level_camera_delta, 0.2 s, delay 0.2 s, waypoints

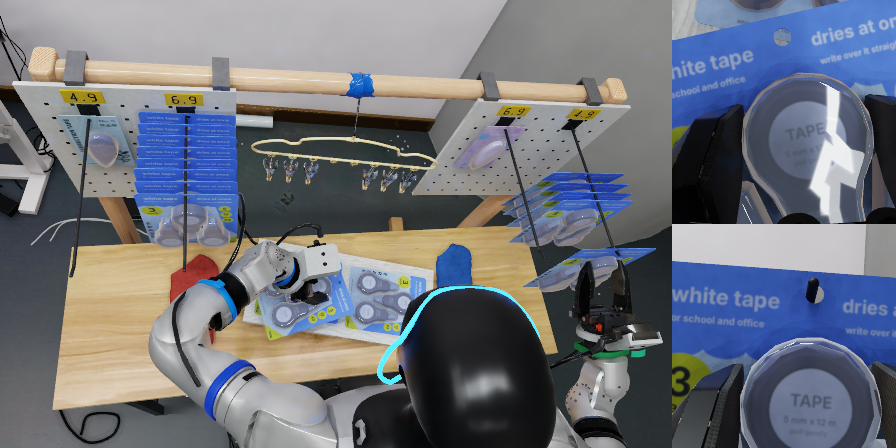R 524 604 242, -11 -50 86, 99 -6 9, 47. L 135 841 265, 67 74 5, 16 -8 -98, 47. Camera 939, 17 89 42, 98 -19 0

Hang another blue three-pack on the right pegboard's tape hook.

R500500500499500499481 L514486497495476496481
